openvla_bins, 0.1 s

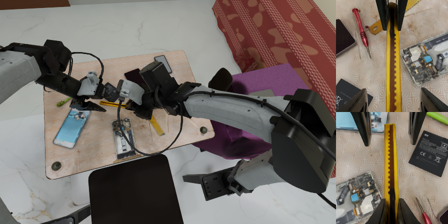R -136 -20 558, -79 14 59, 13 -92 38, 12. L -222 -33 557, 61 37 70, -12 92 -38, 51. Camera 614, 12 -37 -92

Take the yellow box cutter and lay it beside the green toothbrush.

128 128 128 128 128 128 0 128 128 128 128 128 128 135
